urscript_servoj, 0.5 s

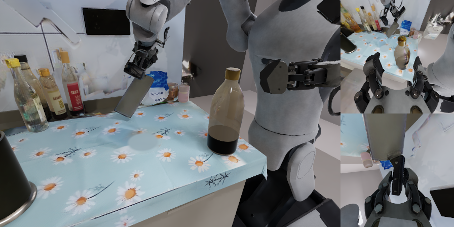R joints 57 -97 -81 -79 46 -17 83, 439 -316 215, -15 -67 -73, 73 -57 37, 29. L joints 92 -47 -117 -135 -9 -42 -64, 293 151 275, 28 -93 -23, -96 -29 0, 83. Camera 651 400 366, -38 -81 -45, -91 41 3
servoj([1.0035, -1.6944, -1.4191, -1.3723, 0.8077, -0.3021, 1.4509]) # right
rq_move(193) # right
servoj([1.6034, -0.8217, -2.0403, -2.3490, -0.1621, -0.7365, -1.1170]) # left
rq_move(79) # left

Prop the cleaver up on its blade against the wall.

servoj([0.8875, -1.7642, -1.5419, -1.2166, 0.6108, -0.7079, 1.4152]) # right
rq_move(255) # right
rq_move(80) # left
